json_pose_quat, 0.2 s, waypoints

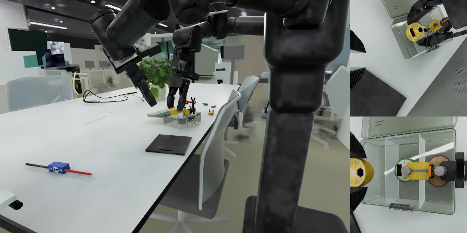R 428 34 87, 8 24 -97, -94 34 0, 42. L 463 183 142, -25 -43 -87, -72 68 -13, 21. Camera 89 833 297, 38 -89 -28, -92 -39 -1
{"right": {"position": [0.428, 0.034, 0.087], "rotation": [0.106, -0.571, 0.811, 0.076], "gripper": 0.042}, "left": {"position": [0.463, 0.183, 0.142], "rotation": [0.205, 0.369, -0.893, 0.158], "gripper": 0.021}}

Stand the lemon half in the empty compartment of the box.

{"right": {"position": [0.429, 0.031, 0.068], "rotation": [0.104, -0.571, 0.811, 0.075], "gripper": 0.030}, "left": {"position": [0.463, 0.182, 0.142], "rotation": [0.204, 0.369, -0.893, 0.158], "gripper": 0.022}}
